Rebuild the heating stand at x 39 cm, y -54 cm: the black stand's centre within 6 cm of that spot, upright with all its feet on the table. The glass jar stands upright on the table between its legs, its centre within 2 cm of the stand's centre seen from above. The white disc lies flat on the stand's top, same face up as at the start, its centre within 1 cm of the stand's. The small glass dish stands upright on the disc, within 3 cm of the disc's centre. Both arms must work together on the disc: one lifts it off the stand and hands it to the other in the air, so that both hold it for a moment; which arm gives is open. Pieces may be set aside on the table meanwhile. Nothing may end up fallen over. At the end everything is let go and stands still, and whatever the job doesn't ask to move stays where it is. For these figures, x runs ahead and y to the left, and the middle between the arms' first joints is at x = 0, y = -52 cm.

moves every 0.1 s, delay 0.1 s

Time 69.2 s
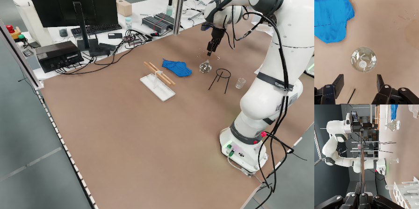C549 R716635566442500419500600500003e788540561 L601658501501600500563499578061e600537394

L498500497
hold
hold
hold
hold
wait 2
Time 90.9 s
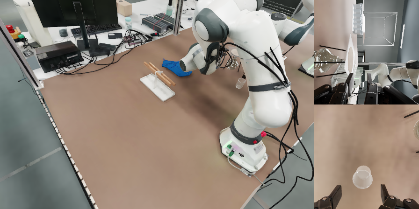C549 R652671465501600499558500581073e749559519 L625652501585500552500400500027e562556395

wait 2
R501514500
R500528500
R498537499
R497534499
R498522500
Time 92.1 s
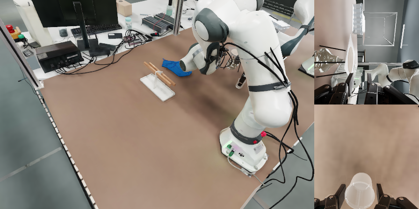C549 R652688464501600500558500581054e744566518 L625652501585500552500400501027e562556395

R500502501500500500460
R500502501500500500460
R500502500500500500460
R500502500500500500460
hold
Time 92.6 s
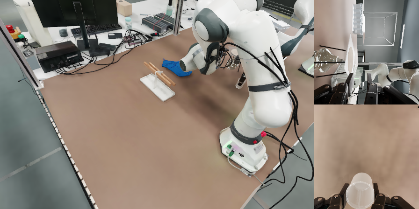C549 R652688465501600500558500581047e746564518 L625652501585500552500400501027e562556395

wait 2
R500486500
R500470500
R501447500
R503437500
R503439508
R502443515
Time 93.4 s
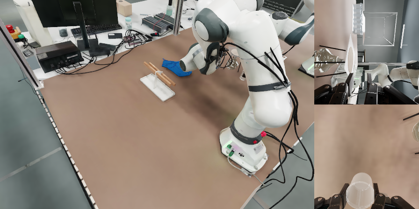C549 R652667465500600501558500581047e751557519 L625652501585500552500400501027e562556395

R502453529
R504461537
R504477546
R504486549
R504495550
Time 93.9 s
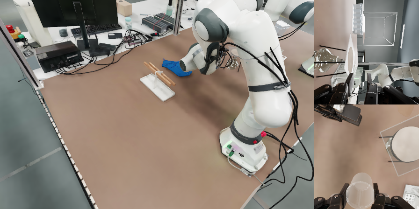C549 R652648485501600501558499581047e760547525 L625652501585500552500400501027e562556395

R503498550
R503499549
R503498549
R502498540
R502498532
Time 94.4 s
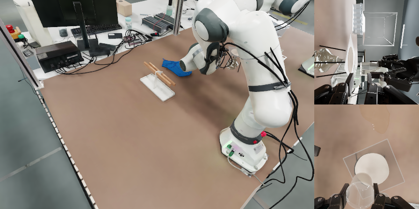C549 R653648512501600500558499581047e765543532 L625652501585500552500400501027e562556395

R502498513
R502497502
R501496496
R501497498
R501497500
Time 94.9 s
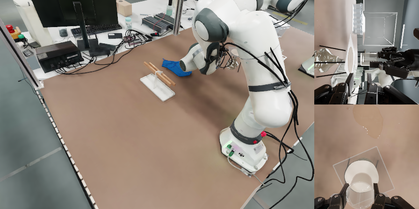C549 R653648518501600500558500581047e766543534 L625652501585500552500400501027e562556395

R501498499
hold
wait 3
R501509501
R503519502
R501522502
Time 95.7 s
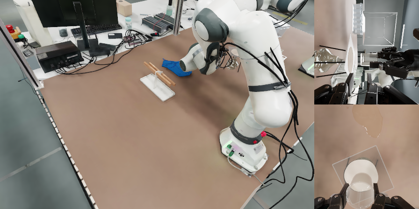C549 R654649518501600500558500581047e766543534 L625652501585500552500400501027e562556395

R499516501
R498507501
R499504500
R498503500501501501523
R498502501501501500523
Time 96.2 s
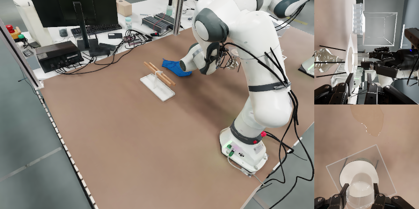C549 R654655518501600499558500581047e765544534 L625652501585500552500400501027e562556395

R499501501500500500523
R499500501500500500516
R499501500500500500506
hold
hold
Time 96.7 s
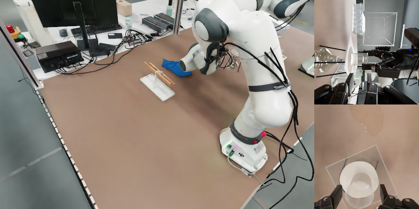C549 R654655518501600500558500581070e765544534 L625652501585500552500400501027e562556395

hold
hold
R500487500500500500505
R500475500500500500505
R501460500500500500510
R502456499500499500506
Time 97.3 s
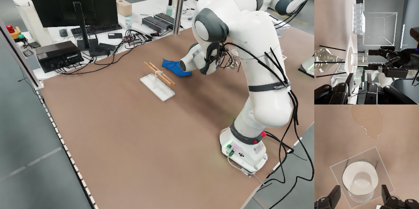C549 R653648519500600500559500581076e766543534 L625652501585500552500400501027e562556395

R502463499499499499509
R502472499
R501488500
R501497500
R502502499
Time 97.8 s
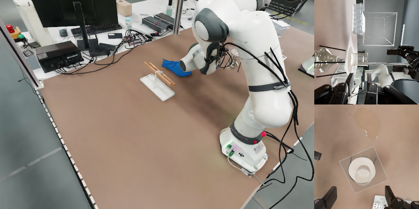C549 R654634518501600500558500581086e770540532 L625652501585500552500400501027e562556395

R500500500
hold
hold
hold
hold
hold
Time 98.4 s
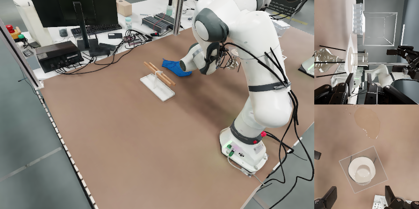C549 R654634518501600500558500581086e770540532 L625652501585500552500400501027e562556395

hold
hold
hold
hold
hold
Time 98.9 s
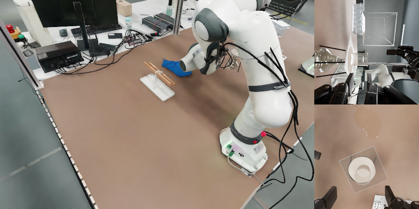C549 R654634518501600499558500581086e770540532 L625652501585500552500400501027e562556395

hold
hold
hold
hold
hold
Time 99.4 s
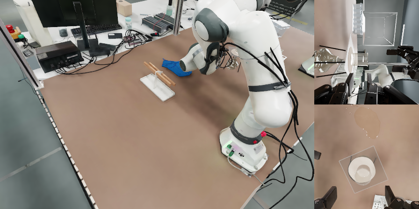C549 R654634518501600499558500581086e770540532 L625652501585500552500400501027e562556395

done
